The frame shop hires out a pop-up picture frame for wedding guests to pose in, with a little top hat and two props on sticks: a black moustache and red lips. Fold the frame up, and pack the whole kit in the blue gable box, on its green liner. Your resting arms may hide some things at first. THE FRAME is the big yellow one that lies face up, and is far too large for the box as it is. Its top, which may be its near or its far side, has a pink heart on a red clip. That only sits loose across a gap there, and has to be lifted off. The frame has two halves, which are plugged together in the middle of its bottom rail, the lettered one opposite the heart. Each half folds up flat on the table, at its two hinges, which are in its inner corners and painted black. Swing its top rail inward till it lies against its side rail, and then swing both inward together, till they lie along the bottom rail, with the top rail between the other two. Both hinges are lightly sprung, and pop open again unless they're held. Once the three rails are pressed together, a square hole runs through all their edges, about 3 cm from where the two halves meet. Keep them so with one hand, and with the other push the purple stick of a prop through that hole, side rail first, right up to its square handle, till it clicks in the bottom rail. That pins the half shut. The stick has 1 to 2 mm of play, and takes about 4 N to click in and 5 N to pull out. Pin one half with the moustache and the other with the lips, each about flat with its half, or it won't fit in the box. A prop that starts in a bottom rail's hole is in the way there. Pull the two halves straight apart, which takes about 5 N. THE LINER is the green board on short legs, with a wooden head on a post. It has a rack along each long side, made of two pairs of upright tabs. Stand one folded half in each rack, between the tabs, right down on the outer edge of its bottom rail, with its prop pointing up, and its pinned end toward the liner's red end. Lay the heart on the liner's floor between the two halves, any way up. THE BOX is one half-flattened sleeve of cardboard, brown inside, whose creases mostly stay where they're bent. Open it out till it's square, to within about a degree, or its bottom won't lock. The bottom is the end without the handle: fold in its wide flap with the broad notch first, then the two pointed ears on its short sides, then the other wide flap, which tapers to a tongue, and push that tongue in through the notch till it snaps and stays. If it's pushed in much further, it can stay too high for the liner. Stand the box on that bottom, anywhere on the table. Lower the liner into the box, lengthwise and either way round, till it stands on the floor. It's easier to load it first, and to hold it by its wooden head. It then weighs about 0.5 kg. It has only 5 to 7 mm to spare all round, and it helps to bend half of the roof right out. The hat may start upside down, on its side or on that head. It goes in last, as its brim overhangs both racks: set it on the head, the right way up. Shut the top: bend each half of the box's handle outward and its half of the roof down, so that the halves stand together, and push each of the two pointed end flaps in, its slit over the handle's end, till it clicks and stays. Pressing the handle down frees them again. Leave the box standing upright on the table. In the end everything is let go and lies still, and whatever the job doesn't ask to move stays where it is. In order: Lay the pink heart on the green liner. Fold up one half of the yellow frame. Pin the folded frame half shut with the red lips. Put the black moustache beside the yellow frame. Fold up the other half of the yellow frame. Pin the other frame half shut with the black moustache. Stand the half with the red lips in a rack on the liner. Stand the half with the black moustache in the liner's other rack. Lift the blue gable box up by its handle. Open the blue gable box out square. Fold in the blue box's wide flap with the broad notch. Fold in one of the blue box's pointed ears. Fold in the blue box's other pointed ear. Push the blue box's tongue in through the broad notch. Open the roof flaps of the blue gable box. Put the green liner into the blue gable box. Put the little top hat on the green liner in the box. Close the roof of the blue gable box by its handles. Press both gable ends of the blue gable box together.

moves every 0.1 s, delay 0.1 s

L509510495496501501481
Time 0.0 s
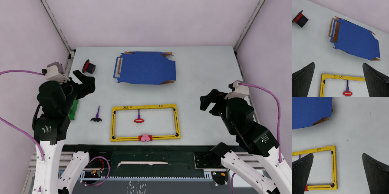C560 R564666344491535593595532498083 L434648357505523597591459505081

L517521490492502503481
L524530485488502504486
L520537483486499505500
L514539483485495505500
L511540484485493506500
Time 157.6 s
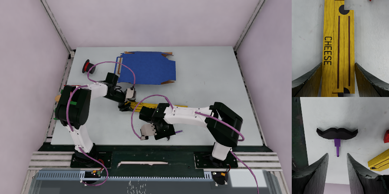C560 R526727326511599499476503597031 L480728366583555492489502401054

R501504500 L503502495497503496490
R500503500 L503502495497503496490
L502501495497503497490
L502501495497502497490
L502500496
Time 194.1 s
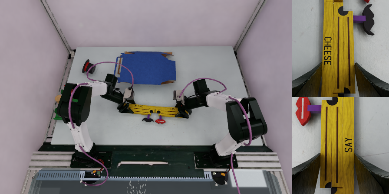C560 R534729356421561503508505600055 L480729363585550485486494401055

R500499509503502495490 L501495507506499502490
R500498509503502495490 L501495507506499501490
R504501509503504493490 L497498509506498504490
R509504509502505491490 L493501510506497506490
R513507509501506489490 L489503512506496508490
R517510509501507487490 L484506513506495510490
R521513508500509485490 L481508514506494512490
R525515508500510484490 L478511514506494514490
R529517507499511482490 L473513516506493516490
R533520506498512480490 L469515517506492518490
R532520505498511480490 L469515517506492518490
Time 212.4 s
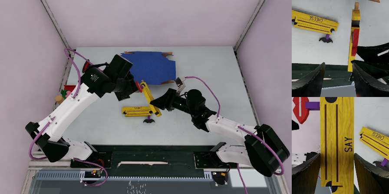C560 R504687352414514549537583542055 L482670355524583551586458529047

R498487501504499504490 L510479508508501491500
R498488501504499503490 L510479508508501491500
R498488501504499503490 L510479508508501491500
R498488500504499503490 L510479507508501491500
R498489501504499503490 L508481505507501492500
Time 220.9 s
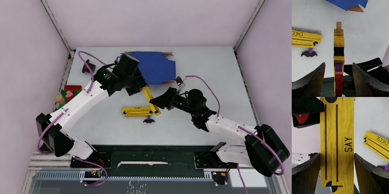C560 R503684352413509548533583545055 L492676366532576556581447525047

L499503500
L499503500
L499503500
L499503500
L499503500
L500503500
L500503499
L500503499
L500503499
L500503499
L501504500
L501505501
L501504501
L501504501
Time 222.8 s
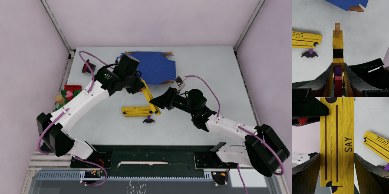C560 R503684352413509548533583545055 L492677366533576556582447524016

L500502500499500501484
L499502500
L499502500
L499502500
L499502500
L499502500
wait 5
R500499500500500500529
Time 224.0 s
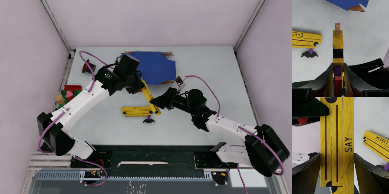C560 R504684352413510548534583545055 L492677367533577555582447524016

R499499500500500500529
R499499500500500500527
R500505499 L501495501
R501516498495500496500 L503489503504499496490
R501521498493500495500 L504488503504499496490
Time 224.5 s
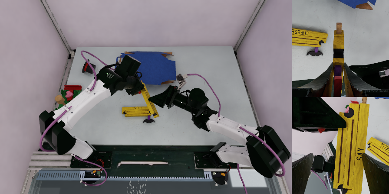C560 R503679352413503548530581550082 L491681366529580553584452525016

R501521498493500495500 L504488503504499496490
R501521498493500495500 L504488503504499496490
R501521498493500495500 L504488503504499495490
R512516501493500495500 L504488503504499495490
R522510505493500495500 L504488502504499495490
R531503506494500495500 L504489502504499495490
R534497506495499496500 L504489502504499495490
R521501499495496496500 L504488502504499495490
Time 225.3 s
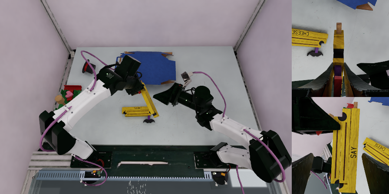C560 R512676357415504552533582548082 L491680366529580553584452525016

R508510495494495496500 L504489502504499496490
R499518492494495495500 L504489502504499495490
R498520493494496495500 L504489502504499495490
R498518495494497496500 L492482499504500497490
R498517496495497496500 L478475496505500498490
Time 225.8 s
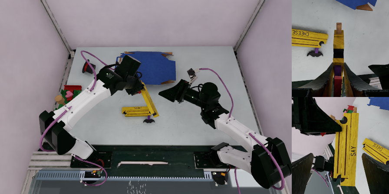C560 R514674356414504550531582548082 L491680366529580553584452525016

R499517496495498496500 L466469492506500499490
R499516497495498496500 L471469491506501499490
R499517497495499496500 L472465492506503501490
R499516497495498496500 L474466496504504503490
R499516497495499496500 L469463501504504505490
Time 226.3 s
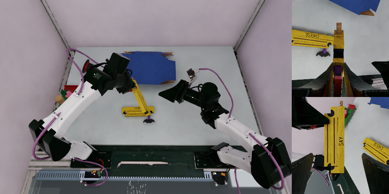C560 R514674356413504550531582548082 L478671366525578557586455524016

R499516497496499496500 L476468501504503504490
R495520498497496493500 L475472500502504505490
R491523498499493489500 L472476499501505507490
R487527499501490486500 L465474502501505508490
R488527498500491487500 L474480502501504506490
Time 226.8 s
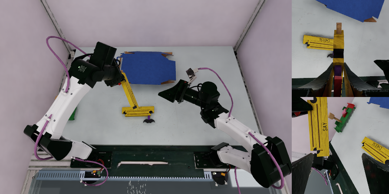C560 R513675357412507547534579551082 L465659369518577561590462522016

R487529495500490486500 L473487501500505507490
R487531493500489485500 L471492501499506507490
R484531494501488484500 L463491505499506508490
R487529494500490486500 L471491505500505506490
R488531494500490486500 L473493504501506506490
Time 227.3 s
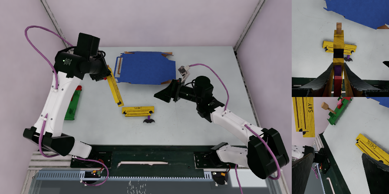C560 R508679358410515540537572558082 L451656371510579561593471522016

R489531493500489485500 L473497504500507506490
R487532494501488484500 L465498506500507507490
R489529493500489486500 L472497507501506506490
R490531492500489486500 L473496507501507506490
R489532491500489485500 L472496507501508507490
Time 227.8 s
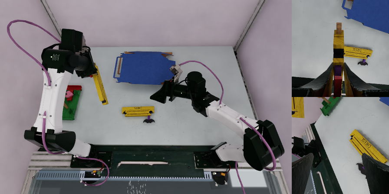C560 R505682358409524533540564565082 L438657373504580559596481520016

R487532492500488484500 L464495510501507508490
R490530491499489486500 L472496508501506506490
R491531491499489485500 L473497508500507506490
R492533491500489485500 L472497508500507506490
R489533490500487484500 L464496510500507507490
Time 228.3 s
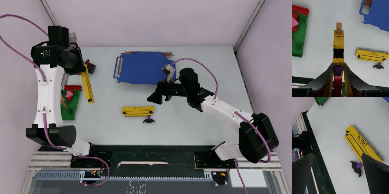C560 R500686359409533526541556572082 L424656376498581558598490517016

R492531490499489486500 L472497508500506506490
R493532490499490485500 L472497509500507506490
R493532490500490484500 L472497509499507507490
R490533491501489483500 L464496510499507508490
R493531492500491485500 L471497509500505506490
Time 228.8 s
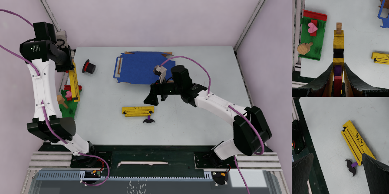C560 R495690359411543517538546581082 L407656380490582556599502515016

R496533492500491484500 L471498508499506506490
R497534492500491483500 L470497508498506506490
R493534492501489482500 L462495511499506507490
R495532491499491484500 L470497509499505506490
R497533490499491484500 L471500507497506505490
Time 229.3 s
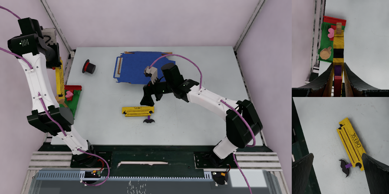C560 R490694359415551512535537586082 L393656383484582554599511514016

R498534490500491483500 L471499507497507505490
R496534491501489482500 L463497510498506506490
R497531490500490484500 L470500507498505505490
R498533490500490483500 L473509505496506504490
R499534490500490482500 L476516505495507503490
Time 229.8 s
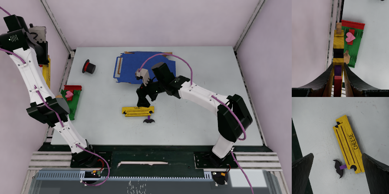C560 R487698360421560508531529591082 L380657386479583551598518510016

R496534490501489481500 L471519507495506503490
R495536489501488479500 L476529507492506500490
R497538488501487478500 L485537507490506498490
R499537488501488479500 L495538506490507496490
R501537488501488479500 L501542504490506494490
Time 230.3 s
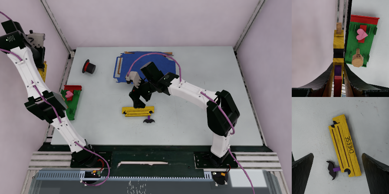C560 R480702361429571504523517596082 L371669387482589541598519503016

R503536488501488479500 L502545504490504493490
R502535489501488479500 L502549505490503493490
R505532488500490481500 L502538506493502494490
R506532487499491481500 L502539506493502494490
R506532487499490480500 L502539505493501493490
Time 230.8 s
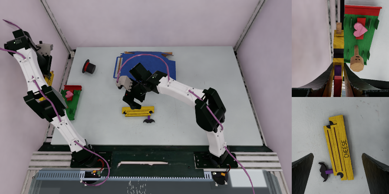C560 R476708361439579502515508599082 L371684387488595529599513498016

R503532488500489480500 L504545503492501492490
R505531487499490482500 L504540502492501493490
R509532485498491482500 L505538500493501493490
R511530485498492483500 L505530500494501494490
R510526488498493484500 L505527500495501494490
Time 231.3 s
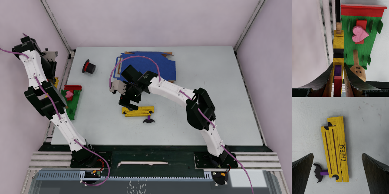C560 R473711362448585502507502600082 L371697388493598520600507497016

R509526487498493485500 L506525499494501494490
R511524486497495486500 L506520498495501494490
R512524486497495487500 L507518497495501494490
R512523486496495487500 L507514496496501495490
R511522487496495488500 L507514496496500495490
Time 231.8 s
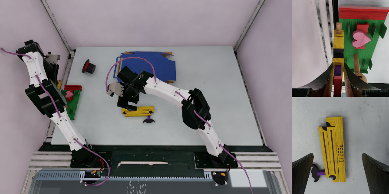C560 R472713362453588502503499600082 L370704389496599516600505496016

R510522487496495488500 L507514496496500495490
R511523486496496488500 L508514496496500495490
R511523485496496488500 L508515495496500494490
R511522486496496488500 L508515495496500494490
R512521486496496489500 L508512495496500495490
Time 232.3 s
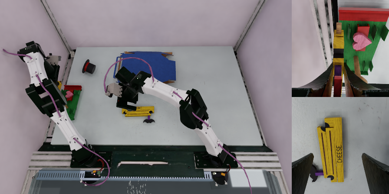C560 R471714362455589503501498600082 L370706389497599514600504496016

R512521486495496490500 L508510494496500495490
R513521486495497490500 L508508494497500495490
R513520486495497490500 L508507494497500495490
R513520486495497490500 L508506494497500495490
R513520486495497490500 L508506494497500495490
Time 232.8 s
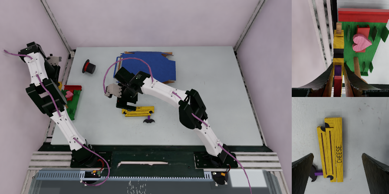C560 R471714362456590503500497600082 L370707389497599514600503496016

R512520486495497491500 L508506494497500496490
R512520486495497491500 L508506494497500496490
R512520486495498491500 L508506494497500496490
R512520486495498491500 L508506494497500496490
R511520486495498491500 L508506494497500496490
R511520486495498491500 L508505495497500496490
R511520486495498491500 L506503496498500496490
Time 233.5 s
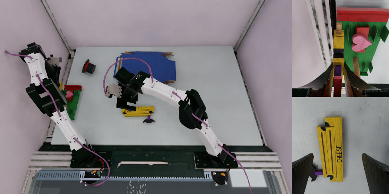C560 R471714362456590503500497600082 L371708388499599513600502496016

R511520486495497491500 L505501497499500497490
R511520486495498491500 L504501497
R511518487495498491500 L503501497
R511516489496498492500 L503500497
R510514490496498493500 L503499497
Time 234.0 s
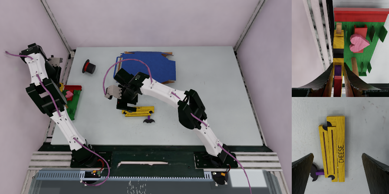C560 R472716361459591501499498600082 L372709388500599512600500496016

R509513491496498494500 L502498497
R509513491496498494500 L502498497
R509513491496498494500 L502499497
R509513491496498494500 L502499498
R509513491496498494500 L502498498
R508512492497498494500 L503498497
R506508493498499496500 L502499497
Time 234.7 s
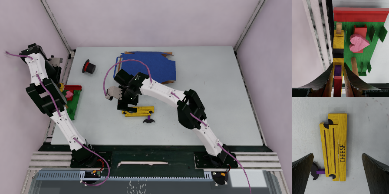C560 R473718360462592499498500600082 L372709388500599512600500496016

R503504495 L502499498
R502501497 L502499498
R502501498 L502499497
R502501498 L502499497
R502501498 L502499497
R502501498 L503498497
R502501498 L503499497
R502501498 L502498497
R502501498 L502499498
R502501498 L502499498
R502501498 L501499498
R502501498 L502499498
R502501498 L502499498
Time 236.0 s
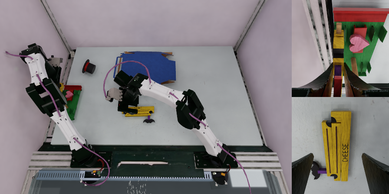C560 R474719359463593498498502600082 L372709388500599512600500496016

L502499498
R501498500 L502498498
R500497501 L501498498
R499496501 L501498498
R499495502 L501498499
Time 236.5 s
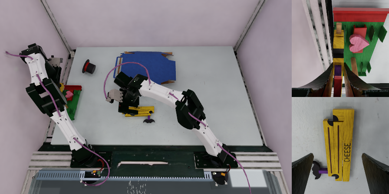C560 R474720358465594497498502600082 L372709388501599512600500496016

R498495502 L501498499
R498495502 L501498499
R498495502 L501498499
R498495502 L501498499
R498495502 L501498499
R498495502
R498495502
R498495502
R498495501
R499495501
R498495501
R499495501
R499495501
R499495501
R498495501
R499495501
R499495501
R499495501
R499495501
R499495501 L499499500
R499495501 L499500500
R499496501
R499496501
R499496501 L499505500
R499496501 L499509500
R499496501 L500514500
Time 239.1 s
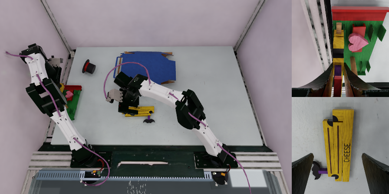C560 R474720358464593497498502600082 L372710388501599511600499496016

R499496501 L500516499
R499496501 L499514501
R499496501 L498512502
R499496501 L498509502
R499496501 L499508501
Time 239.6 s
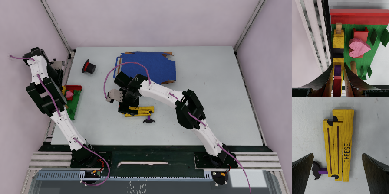C560 R474720358464593497498502600082 L372716387502599510600498496016

R499496501 L499508501
R499496501 L499508501
R499496501 L499505501
R499496501 L499503500
R499496501 L500500500
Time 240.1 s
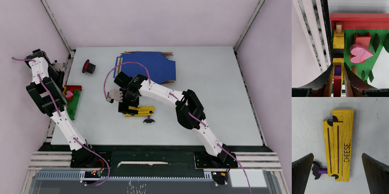C560 R474720358464593498498502600082 L372719388502599510600498496016

R499497501
R499498501
hold
hold
hold
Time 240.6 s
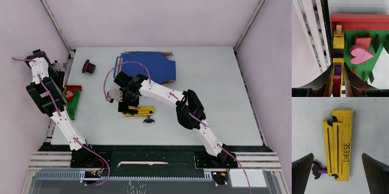C560 R474719358464593498498501600082 L372719388502599511600499496016

hold
hold
hold
hold
R500507499
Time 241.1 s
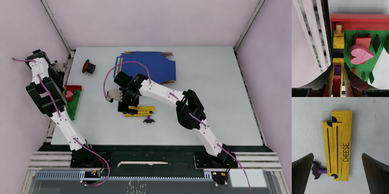C560 R474719359463593498498501600082 L372719388502599511600499496016

R499513498
R499517498
R500517497
R501519496
R500519496
R501521495
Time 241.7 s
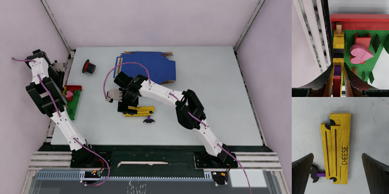C560 R472720359461592500498500600082 L372719388502599511600499496016

R502521494498499497500
R502522493497499497500
R501522494498499497500
R501522494498499497500
R502523493498499497500
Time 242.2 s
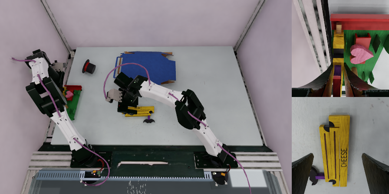C560 R472721360461592500497499600082 L372719388502599511600499496016

R503523493497499496500
R504523493497499496500
R504521493497499496500
R504521493497499496500
R504521493497500496500
R504521493497500496500
R504521493497499496500
R504521493497499496500
R504521493497499496500
R504521493497499496500
R504521493497500496500
R504520493497500496500
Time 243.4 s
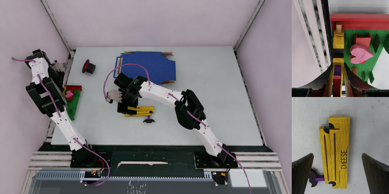C560 R472723359461592500497499600082 L372718388501599512600499496016

R503517495497500497500
R502514497498500498500
R502514498498500498500
R502514497498500497500
R502513498498500497500
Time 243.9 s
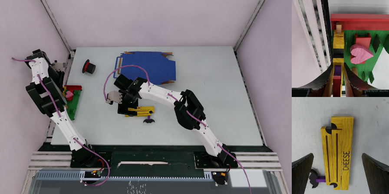C560 R472724358462592499497500600082 L372718388501599512600499496016

R502513497498500497500
R502513498498500497500
R502513498498500497500
R502513497498500497500
R502513498498500497500
R502513498498500497500
R502513498498500497500
R503513498498500497500
R502513498498500497500
R502512498
R502510498
R502508498
R502508498
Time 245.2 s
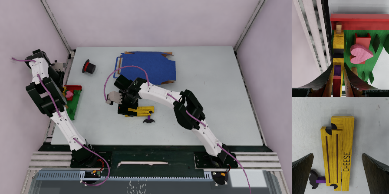C560 R472725358462593499497500600082 L372718388501599512600499496016

R502508498
R502508498
R502508498
R502508498
R502508498
R502506498
R501504498
R501501499
hold
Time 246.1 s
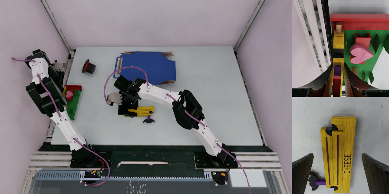C560 R472727358464593498497501600082 L372718388501599512600499496016

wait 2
R501504499
R501507499
R501507499
R501509500
R500512500
R500512500
R500509500
R500506500
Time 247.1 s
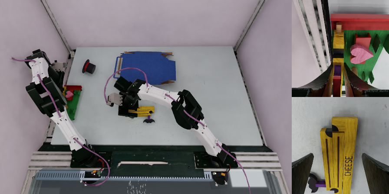C560 R473729358465593497497502600082 L372718388501599512600499496016

R499503501
R499503501
R499503500
R499503500
R500503500
R500503500
R500503501
R500503500
R500503500
R500503500
R500503500
R499504501
R500504501
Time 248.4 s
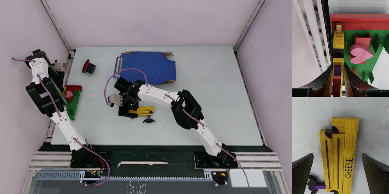C560 R473730358464593497497502600082 L372718388501599512600499496016

R499503502
R499504502
R500504501
R500504501
R500503501
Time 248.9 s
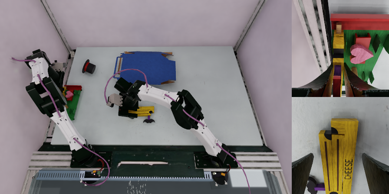C560 R473731358464593497497502600082 L372718388501599512600499496016

R500502501
hold
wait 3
R500501501500500500460
R500501501500500500460
R500501501500500500460
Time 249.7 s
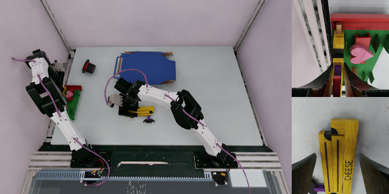C560 R472731358464593498497501600055 L372718388501599512600499496016

R501501500500500500460
R500501500500500500460
R500501500500500500460
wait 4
R501496500 L500500500500500500514
R501491500 L500500500500500500512
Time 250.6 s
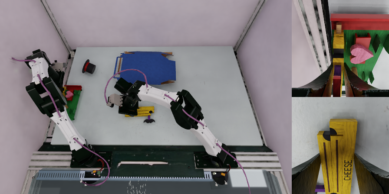C560 R472731358464593498497501600055 L372718388501599512600499496016

R501486500 L500500500500500500512
R501481500
R502460501499501501490 L500483500
R503439503 L500464499
R501437505496507504490 L501452499
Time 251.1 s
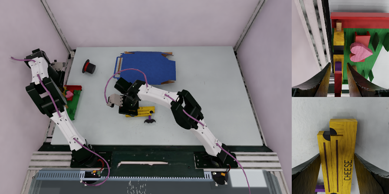C560 R473727358466594497497502600055 L372713389500599513600500496027

R502445506493512507490 L503454495497500499500
R507465502490513505490 L506474489493500496500
R511472501487515505490 L511484485494503497500
R507467504487517508490 L516493484495505497500
R502465504489515510490 L516499485496506498500
